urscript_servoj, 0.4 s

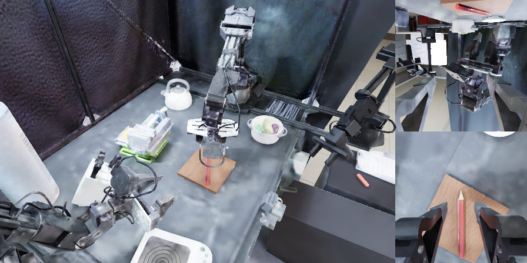R joints 14 23 -4 -6 84 -11, -79 -75 79, 16 -20 -97, -89 -46 -5, 36. L joints -17 -17 81 -2 -54 1, -87 167 133, -27 -95 -19, 96 -27 1, 61. Camera -342 448 637, 39 -65 -65, -86 -51 0
servoj([0.2417, 0.3998, -0.0646, -0.1100, 1.4629, -0.1927]) # right
rq_move(108) # right
servoj([-0.3016, -0.2973, 1.4172, -0.0347, -0.9425, 0.0239]) # left
rq_move(7) # left

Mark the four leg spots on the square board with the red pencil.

servoj([0.2731, -0.1388, 0.4185, -0.2022, 1.1998, -0.1035]) # right
rq_move(0) # right
rq_move(1) # left
